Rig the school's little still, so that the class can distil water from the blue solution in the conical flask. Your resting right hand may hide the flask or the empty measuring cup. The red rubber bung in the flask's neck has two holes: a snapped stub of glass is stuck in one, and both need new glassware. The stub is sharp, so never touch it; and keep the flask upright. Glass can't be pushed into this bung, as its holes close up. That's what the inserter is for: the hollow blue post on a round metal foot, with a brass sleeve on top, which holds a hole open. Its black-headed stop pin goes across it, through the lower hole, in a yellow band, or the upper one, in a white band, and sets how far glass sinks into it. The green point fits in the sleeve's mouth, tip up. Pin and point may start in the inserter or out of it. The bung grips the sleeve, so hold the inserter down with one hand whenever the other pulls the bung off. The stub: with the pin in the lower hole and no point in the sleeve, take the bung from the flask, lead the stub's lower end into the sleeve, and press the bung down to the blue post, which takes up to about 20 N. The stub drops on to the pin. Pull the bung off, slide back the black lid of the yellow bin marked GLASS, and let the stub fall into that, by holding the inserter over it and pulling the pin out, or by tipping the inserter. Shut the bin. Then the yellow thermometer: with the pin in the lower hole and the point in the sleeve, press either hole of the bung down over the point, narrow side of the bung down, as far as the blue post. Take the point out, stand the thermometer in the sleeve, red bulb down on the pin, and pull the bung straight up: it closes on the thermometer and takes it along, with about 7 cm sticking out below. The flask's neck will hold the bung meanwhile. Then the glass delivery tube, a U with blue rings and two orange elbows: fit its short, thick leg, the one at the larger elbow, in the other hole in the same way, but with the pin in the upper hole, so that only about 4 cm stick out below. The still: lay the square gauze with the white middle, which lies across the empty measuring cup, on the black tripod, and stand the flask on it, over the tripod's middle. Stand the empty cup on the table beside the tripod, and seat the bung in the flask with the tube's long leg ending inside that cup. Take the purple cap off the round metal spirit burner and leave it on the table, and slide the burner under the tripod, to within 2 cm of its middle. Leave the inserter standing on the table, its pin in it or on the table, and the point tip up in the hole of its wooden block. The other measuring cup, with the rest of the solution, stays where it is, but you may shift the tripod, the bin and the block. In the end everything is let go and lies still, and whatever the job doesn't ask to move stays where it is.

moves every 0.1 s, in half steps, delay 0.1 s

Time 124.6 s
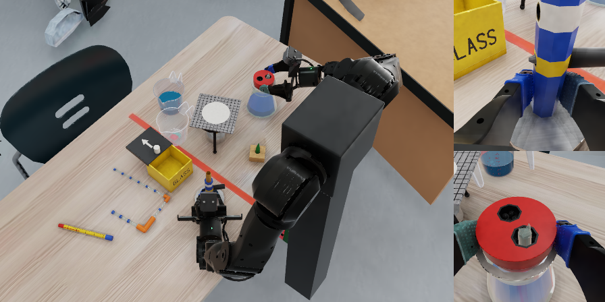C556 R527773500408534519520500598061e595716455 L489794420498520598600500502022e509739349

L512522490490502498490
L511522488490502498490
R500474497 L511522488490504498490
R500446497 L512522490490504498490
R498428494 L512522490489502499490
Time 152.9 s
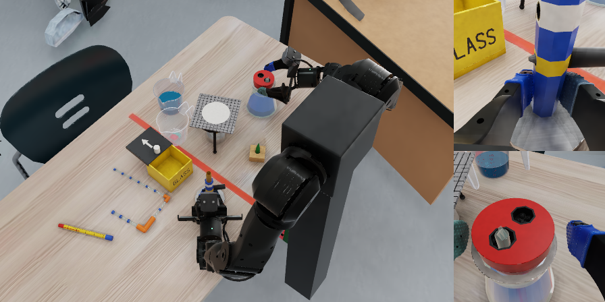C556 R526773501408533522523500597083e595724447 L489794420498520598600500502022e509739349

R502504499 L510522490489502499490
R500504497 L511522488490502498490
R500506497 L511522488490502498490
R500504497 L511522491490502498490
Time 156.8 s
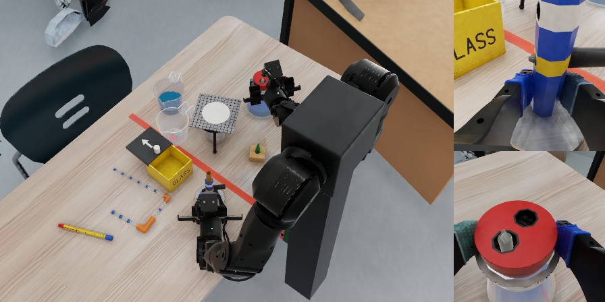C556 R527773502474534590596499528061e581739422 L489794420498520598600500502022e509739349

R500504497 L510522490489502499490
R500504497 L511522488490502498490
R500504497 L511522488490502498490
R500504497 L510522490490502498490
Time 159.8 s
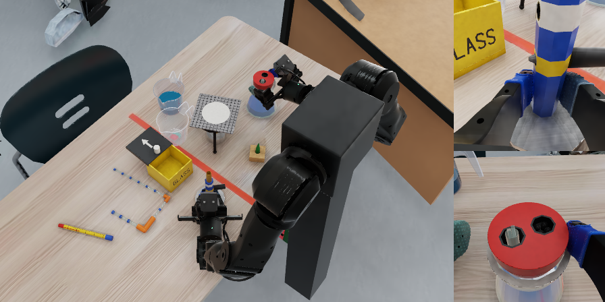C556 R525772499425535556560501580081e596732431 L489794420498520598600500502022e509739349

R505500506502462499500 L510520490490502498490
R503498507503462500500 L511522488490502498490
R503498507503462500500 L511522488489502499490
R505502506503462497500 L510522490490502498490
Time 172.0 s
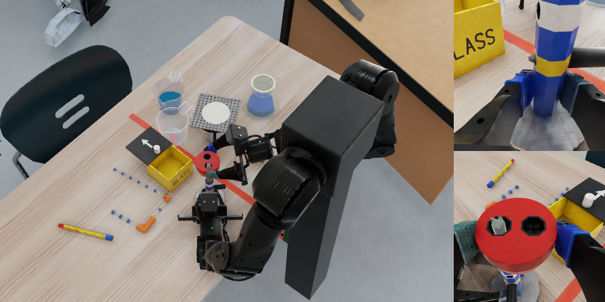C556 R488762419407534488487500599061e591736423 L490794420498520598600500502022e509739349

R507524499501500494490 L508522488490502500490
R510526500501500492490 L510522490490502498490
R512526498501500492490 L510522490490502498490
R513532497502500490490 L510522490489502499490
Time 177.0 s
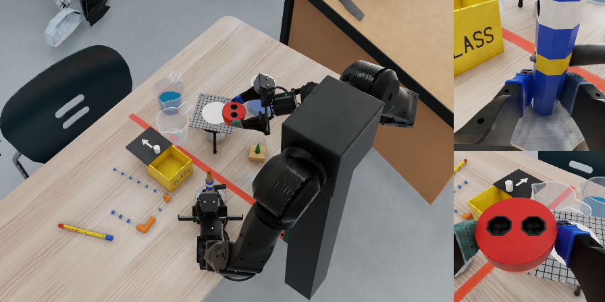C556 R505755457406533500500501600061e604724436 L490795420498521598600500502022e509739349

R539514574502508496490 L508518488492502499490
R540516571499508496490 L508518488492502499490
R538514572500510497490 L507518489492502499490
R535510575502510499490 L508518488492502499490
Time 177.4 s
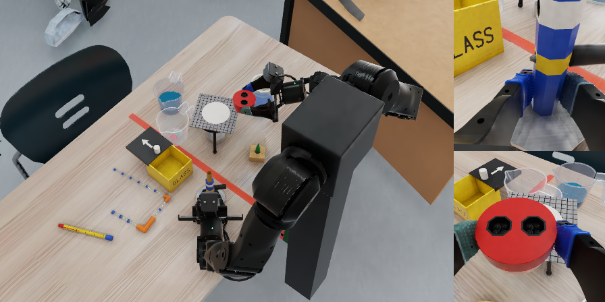C556 R512758470406534504504501600061e606721439 L490795420498521598600500502022e509739349

R535508575502510499490 L508518488492502499490
R536508576502510499490 L507518489492502499490
R538508575502510499490 L508518488492502499490
R538508575502510499490e494478533 L508518488492502499490
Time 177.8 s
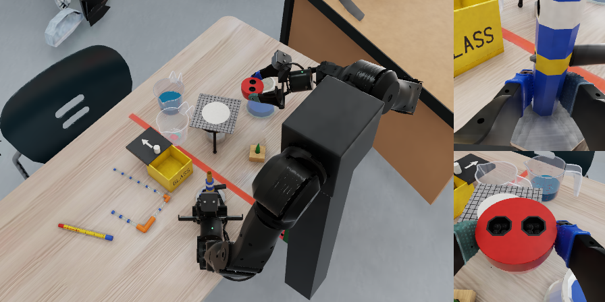C556 R518759483406534509509500600061e605720443 L490795420498521598600500502022e509739349

R535506572500508500490e492476535 L507518489492502499490
R532512559500506497490 L508518488492502499490
R528514547499506496490 L507518489492502499490
R523512538500506497490 L508518488492502499490
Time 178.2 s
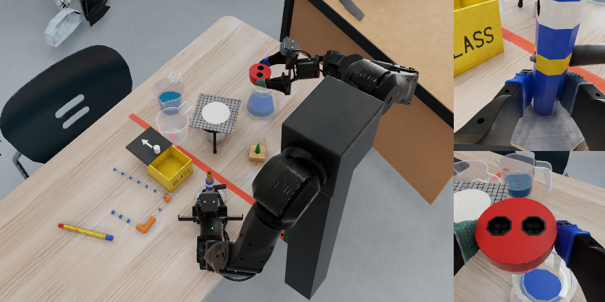C556 R523759495407534513514500599061e603717447 L490795420498521598600500502022e509739349

R518508532 L508518488492502499490
R512516518e494486518 L507518489492502499490
R509520508e494486518 L507518489492502499490
R510524502 L508518488492502499490
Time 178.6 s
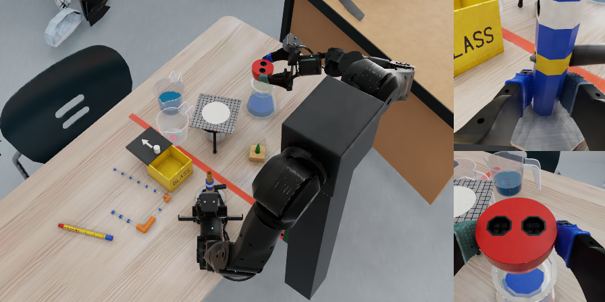C556 R525761498407533514514500599061e601717450 L490795420498521598600500502022e509739349

R508520507500500497490 L508518488492502499490
R506518508 L507518489492502499490
R505520503 L507518489492502499490
R504518502e492492512 L508518488492502499490
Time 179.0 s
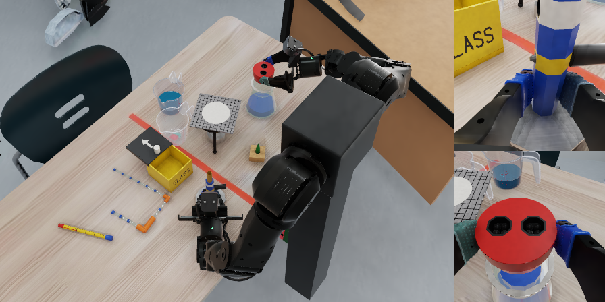C556 R526764499407534514514499599061e599717451 L490795420498521598600500502022e509739349

R503510500e494490512 L508518488492502499490
R508506504 L507518489492502499490
R509502508 L507518489492502499490
R508502507 L507518489492502499490
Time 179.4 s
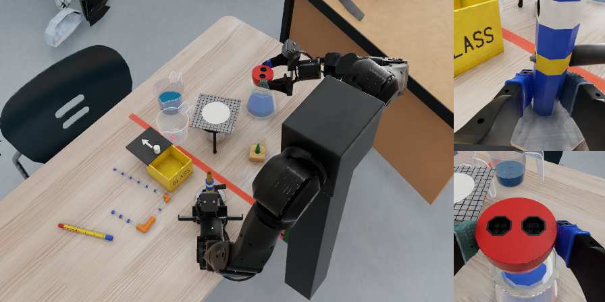C556 R525766498407534513514500599061e599716452 L490795420498521598600500502022e509739349

R508502507 L508518488492502499490
R508500507 L507518489492502499490
R507502505 L507518489492502499490
R507502505 L508518488492502499490
R507502505 L508518488492502499490
R507502505 L508518488492502499490
R507502505 L507518489492502499490
R507502505 L508518488492502499490
R507502505 L508518488492502499490
R507502505 L508518488492502499490
R507504505 L507518489492502499490
R505504503 L507518489492502499490
R505502503 L507518489492502499490
R505502503 L508518488492502499490
R504502502 L508518488492502499490
R504502502 L507518489492502499490
R505504503 L507518489492502499490
R505504503 L508518488492502499490
R504502502 L508518488492502499490
R504502502 L508518488492502499490
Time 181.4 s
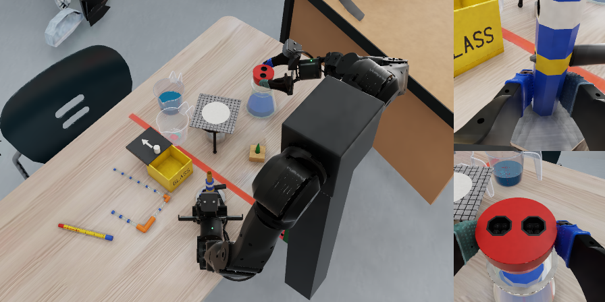C556 R525766499407534513514500599061e599716452 L490795420498521598600500502022e509739347

R505504503 L507518489492502499490
R505508503499500498490 L506488498497500500490
R505512503 L504460505503500500490
R504512505 L502448506507500499490
R503516500499498498490 L495428507510498500490
R503516500e489496512 L492416506508498501490
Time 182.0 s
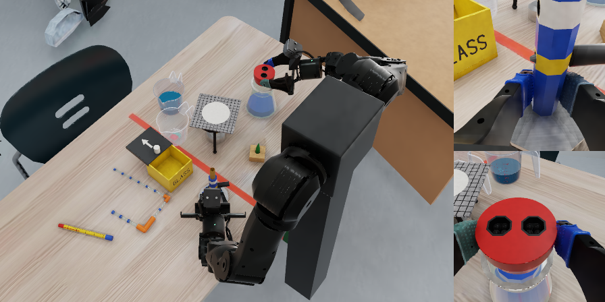C556 R526767500407534513513499599061e597717453 L492789420499524597600500501022e509736341

R504514502e489494512 L494416502508498501490
R506518501 L484424508507500502490
R507518505500500497490 L473426517506500501490
R503512503 L475444517508500501490
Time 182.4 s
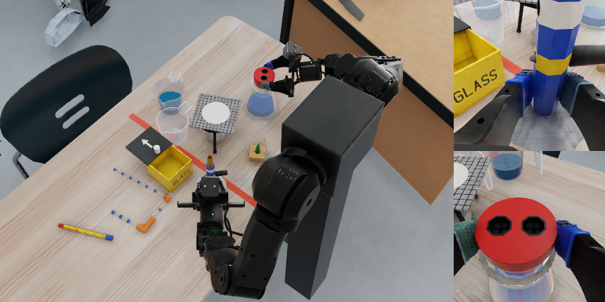C556 R526770500407535512513499599061e595717454 L489776421498524597600500502022e507732334

R499514498 L466460528508500501490
R502520499 L449474539
R503522497 L446468541508498501490
R506522495e492496509 L444470545510498502490
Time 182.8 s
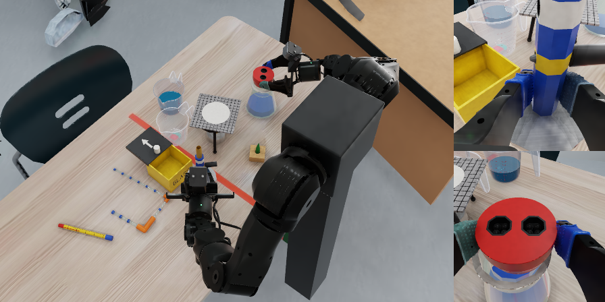C556 R525770501406531513513499599061e593718455 L481773426498524597600500502022e504732337

R507522492497498493490e495492509 L448478547508500501490
R510522490498496491490 L448478547508500501490
R511520494499498493490 L465478539510502500490
R511520494498500491490 L472480533510500500490
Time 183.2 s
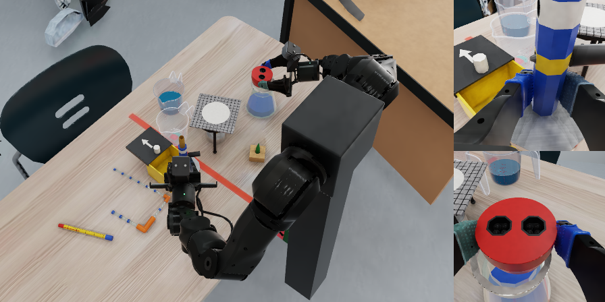C556 R525770501406531512513499599061e592717456 L471772432497522597600501503022e500733344

R511520494498500491490 L477484529508500501490
R511520494498500491490 L481484528510502500490
R512520493498498491490 L485482525510502500490
R512520493498498491490 L488484523508502501490
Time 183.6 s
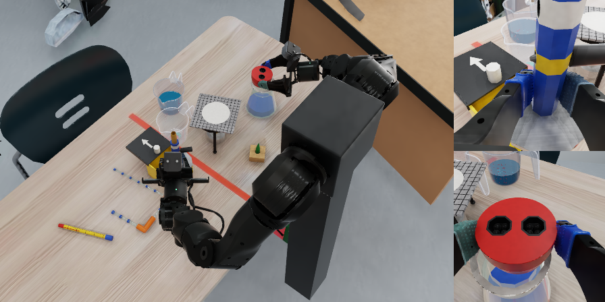C556 R525770501406531512513500599061e592717456 L467773435497522598600501503022e498734349

R511520491499498493490 L489482522510502500490
R509520492499498493490e498490507 L489484522509500498490
R509520492497500493490e498490510 L489484522507500499490e482492519
R512524490497498490490 L492482519508502501490e481490518
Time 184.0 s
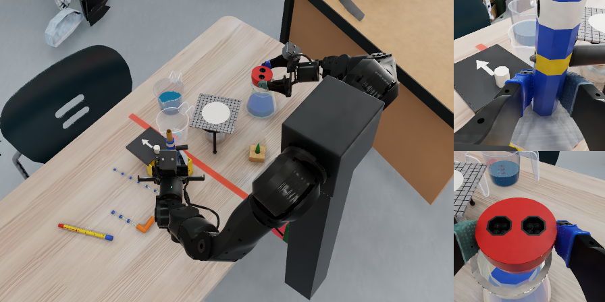C556 R525770501406530513513500599061e592716456 L465773437497521598600500503022e496733353

R512520493498498491490 L494482515508502501490
R511520491498498491490 L493482511507500499490
R509520492498498491490 L499482508507500499490
R511520494498498491490 L500482510507500499490
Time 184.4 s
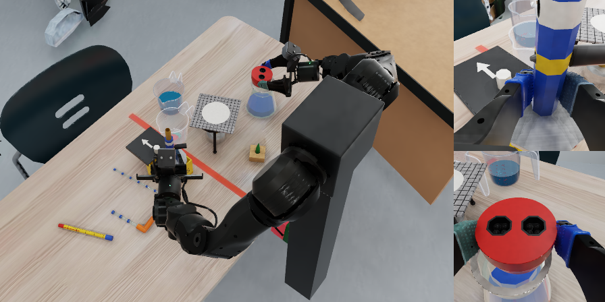C556 R525770501406530513513500599061e592715457 L464773438498521598600501502022e495733354

R512520493498498491490 L502482509507500499490
R511520491498498491490 L502484509507500499490
R509520492498498491490 L502484509507500499490
R511520494498498491490 L501486507507500499490
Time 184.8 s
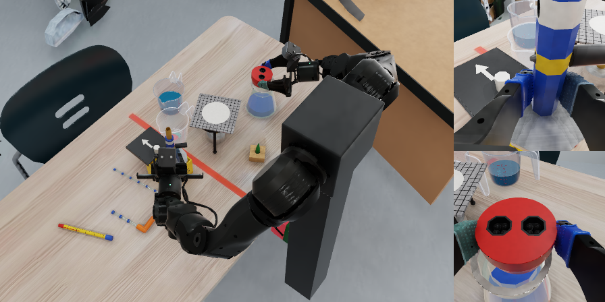C556 R525770501406530513513500599061e592715457 L464773438498520598600501502022e495733354

R511520494498498491490 L501486507507500499490
R511520491498498491490 L501484507507500499490
R512520493498498491490 L501484507507500499490
R512520493498498491490 L502484509507502499490
R509520492499498493490 L502484509507502499490
R509520492498498491490 L502484509507500499490
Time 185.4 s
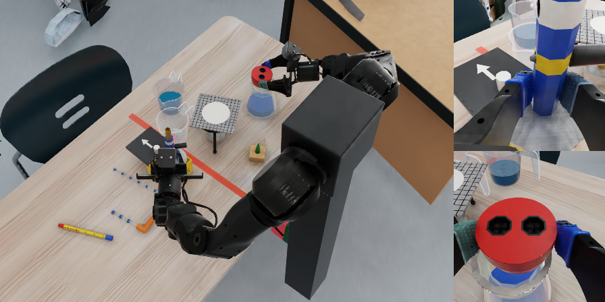C556 R525770501406531512513500599061e592715457 L464773438497520598600501502022e495733354

R511520494498500491490 L502484509507500499490
R511520494498500491490 L503484510507502499490
R512520493498498491490 L503486507506502498490
R512520493498498491490 L502484509507500499490
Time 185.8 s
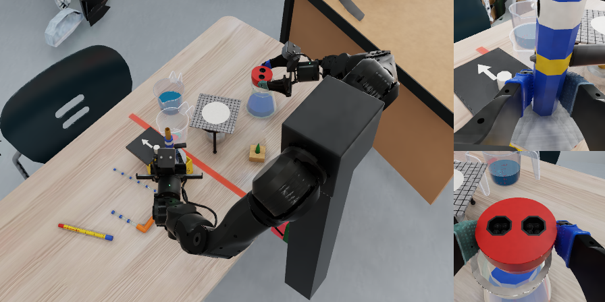C556 R525770501406531512513500599061e592715457 L464773438497520598600501502022e495732354

R509520492498498491490 L502484509507500499490
R509520492499498493490 L503484510507502499490
R509520492499498493490 L505484509507502499490
R511520494498500491490 L502484509507500499490
R511520494498500491490 L502484509507500499490
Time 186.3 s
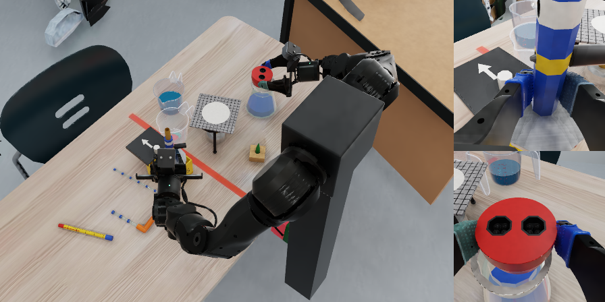C556 R525770501406531512513500599061e592715457 L464773438497520598600501502022e495732354

R511520494498498491490 L503484510506502498490
R512520493498498491490 L503484507506502498490
R512520493498498491490 L502482509507500499490
R511520491498498491490 L502482509507500499490
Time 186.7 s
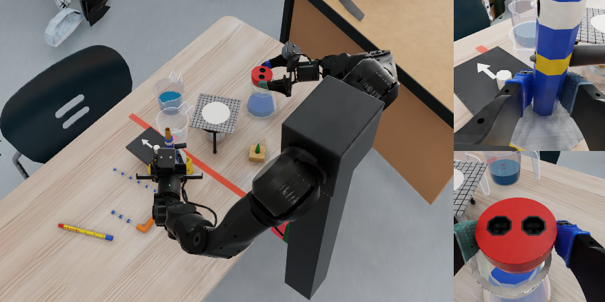C556 R525770501406531512513500599061e592715457 L464773438498521598600501502022e495732354

R509520492499498493490 L503486507507500499490
R512520493498498491490 L502486506507500499490
R511520494498500491490 L501486507507500499490
R511512494497500493490 L501486507506500498490
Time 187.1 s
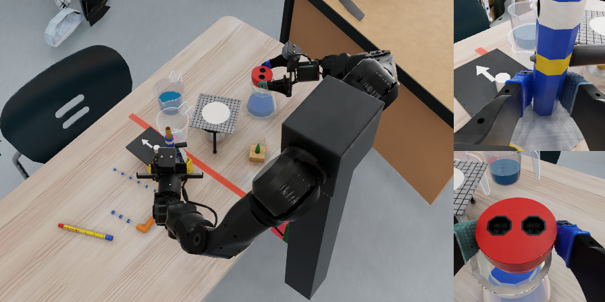C556 R525770501406531512513500599061e592715457 L464772438498520598600501502022e495732354

R513504494498500491490 L501486507506500498490
R515496496499500493490 L502486506507500499490
R512490498 L502484506507500499490
R509466498499504496490 L502484506507502499490
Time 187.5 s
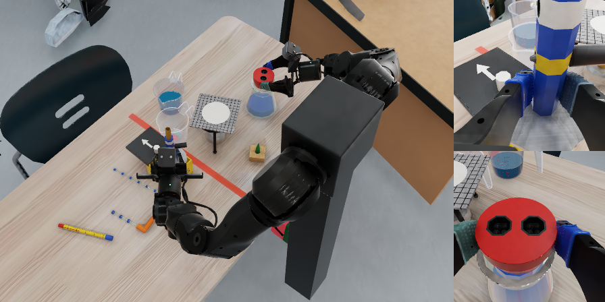C556 R526769500407535511512500599061e596712457 L464773438498520598600501502022e495732354

R511448494499508493490 L501486507507502499490
R507470492 L501486507507500499490
R499502493 L501484507507500499490
R501522494 L503484510507502499490
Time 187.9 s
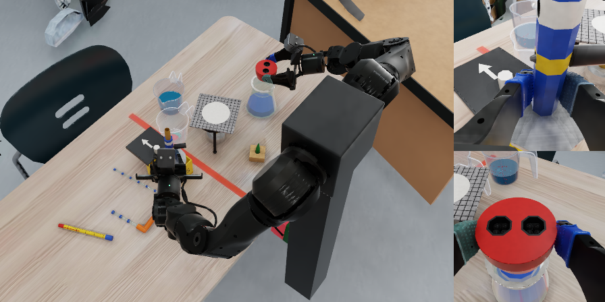C556 R527763500408537514515500599061e600707457 L464773438497520598600501502022e495732354

R502522496500498500490 L505486509506502498490
R503520497 L502484509507500499490
R503522497 L502484509507500499490
R500514500e489502506 L505484509507502499490
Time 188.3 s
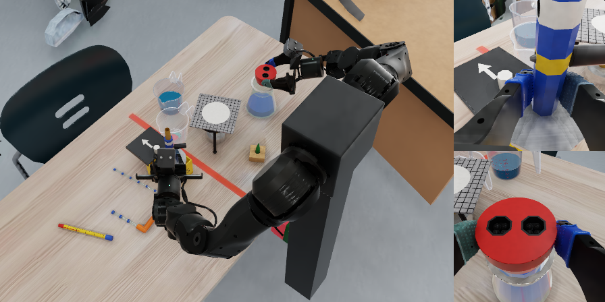C556 R527767499408538514514499599061e599709457 L464773438497520598600501502022e495732354

R500508500e491498508 L505484509507502499490
R503504500 L503484510507500499490
R504502502 L502482509507500499490
R504500505 L505484509506502498490
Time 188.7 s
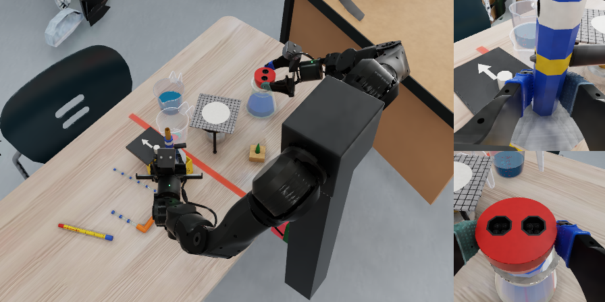C556 R527768498408537513514500599061e597709458 L464773438498520598600501502022e495732354

R504500505 L503486507506500498490
R503500503 L501486507507500499490
R503500503 L502484506507500499490
R504500505 L502486506507500499490
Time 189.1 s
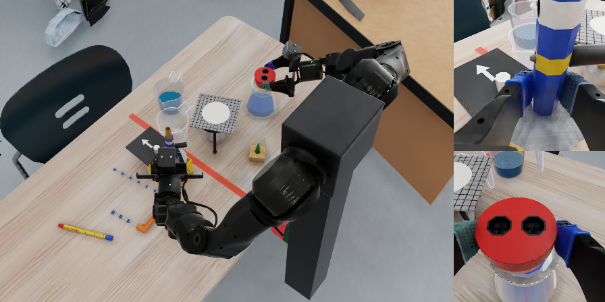C556 R527768498408537513514500599061e597709458 L464773438498520598600501502022e495732354

R504500505 L503486507507502499490
R503500503 L501486507506500498490
R503500503 L501486507506500498490
R503500503 L501484507507500499490
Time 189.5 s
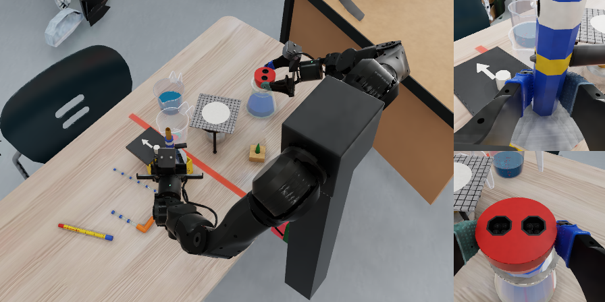C556 R527768498408537513514500599061e597709458 L464773438498521598600501502022e495733354

R504502505 L501484507507502499490
R503500503 L501484507507502499490
L502482509507500499490
L502484509507500499490
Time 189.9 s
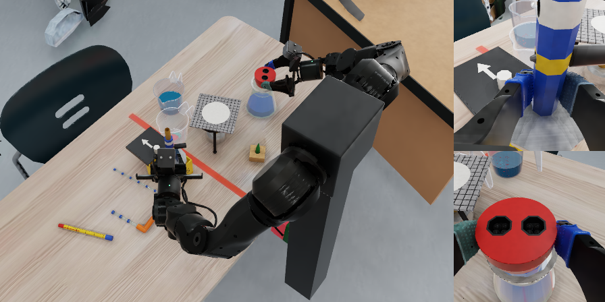C556 R527768499408537513514500599061e597709458 L464773438498521598600501502022e495732354

L502484509507502499490
L501486507507500499490
L501484507507500499490
L502484509507502499490
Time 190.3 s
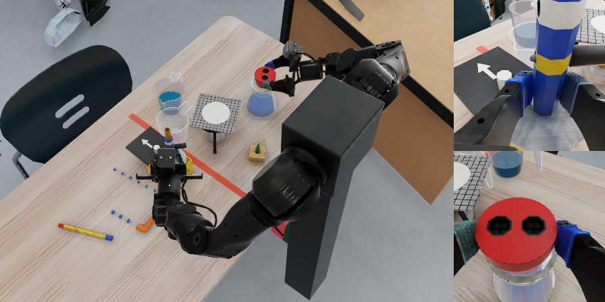C556 R527768499408537513514500599061e597709458 L464773438498521598600501502022e495732354

L505484509507502499490
L502484509507500499490
L502482509507500499490
L505484509507502499490
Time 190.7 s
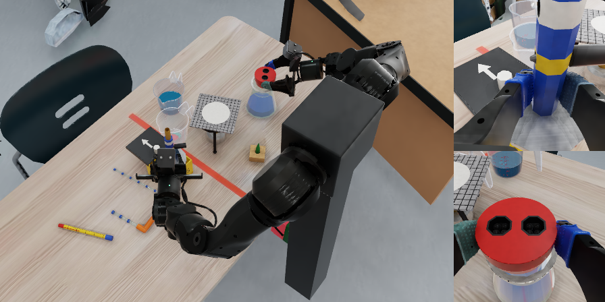C556 R527768499408538513514500599061e597709458 L464773438498520598600501502022e495732354

L503486507507502499490
L501486507507500499490
L499484508507500499490
L503484510507500499490
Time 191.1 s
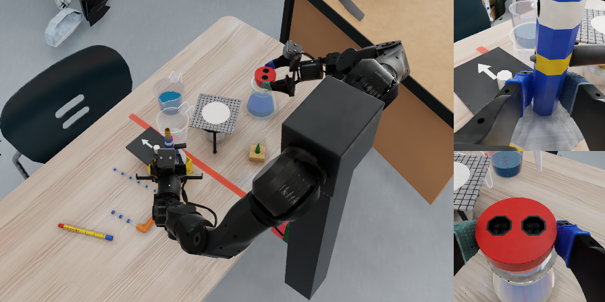C556 R527768499408538513514500599061e598709458 L464773438498520598600501502022e495732354

L503484510507500499490
R500486503498500501490 L503484510506502498490
R498470504498502504490 L505484509506502498490
R497462505 L502484509507500499490
R494462502499500506490 L502482509507500499490
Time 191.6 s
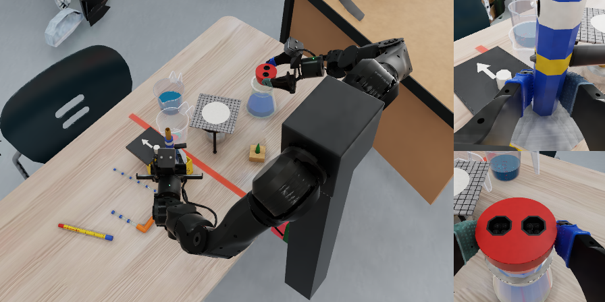C556 R527764500408537514515501599061e599707458 L464773438498521598600501502022e495732354

R496486501 L502484509507500499490
R496506498 L501484507507500499490
R496516495 L501486507507500499490
R495518494500498500490 L501486507507500499490
